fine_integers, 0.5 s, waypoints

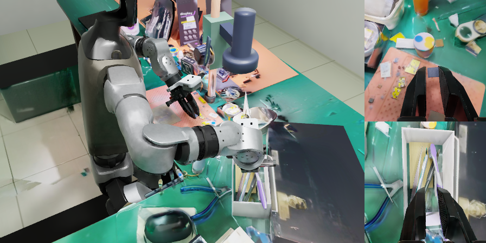R 246 -261 103, 32 33 -89, 89 -42 17, 13. L 211 8 60, 36 -59 -72, -85 -52 0, 13. Camera -66 -723 731, 23 71 -67, 95 -32 -2
24646,-26056,10260,-24670,-16297,-7057,1314,21149,769,6014,22820,-12853,9165,1329

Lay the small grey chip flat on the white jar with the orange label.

24657,-26064,10246,-24679,-16294,-7066,1274,22259,-380,6258,23127,-12420,9309,716
